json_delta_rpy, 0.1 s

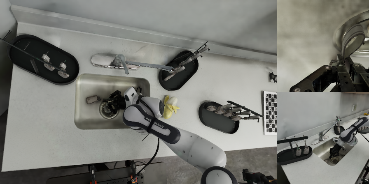R 552 17 24, 18 61 -77, -98 21 -7, 9. Camera 441 204 1018, 15 -36 -92, -4 -93 36

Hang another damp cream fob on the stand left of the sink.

{"arm": {"position": {"x": 0.4, "y": 2.1, "z": 13.5}, "rotation": {"roll": -4.6, "pitch": -0.6, "yaw": -0.1}, "grip": 0.00}}
